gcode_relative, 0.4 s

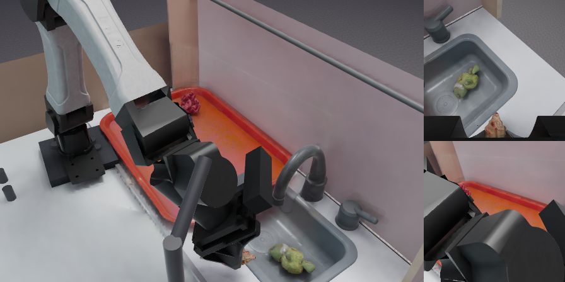R 153 -406 44, 55 -38 -75, -56 -83 1, 25. Camera -44 -704 557, 36 69 -63, 88 -47 0

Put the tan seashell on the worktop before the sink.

G91 G1 X1.6 Y1.4 Z-13.2 A0.3 B-0.3 C-0.3 S14.5
